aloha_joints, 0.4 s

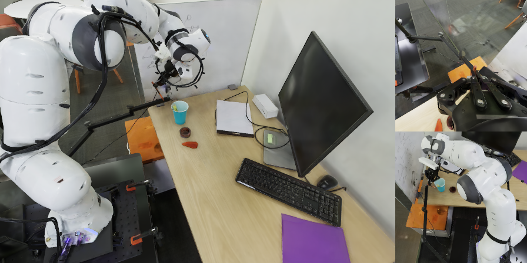R joints 41 26 -1 -98 38 100 51, 342 486 259, -62 27 -73, 44 90 -4, 7. Camera 265 -341 821, 24 62 -74, 95 -31 4
[0.710, 0.449, -0.016, -1.718, 0.662, 1.741, 0.886, 0.08]

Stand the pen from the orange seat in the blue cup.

[0.578, 0.593, -0.013, -1.548, 0.791, 1.576, 0.833, 0.00]
